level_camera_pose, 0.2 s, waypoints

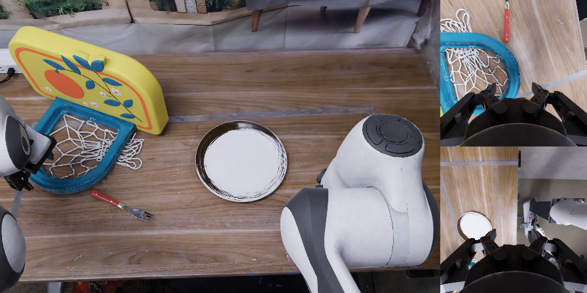R 195 734 247, -2 100 0, 3 1 -100, 85. L -470 955 459, 0 100 0, -37 0 -93, 85. Camera 1042, 0 87 49, 100 0 0
R549684312498600500503501400085 L383739365500600500463500407085

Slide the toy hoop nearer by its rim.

L382746363500600500463500407085
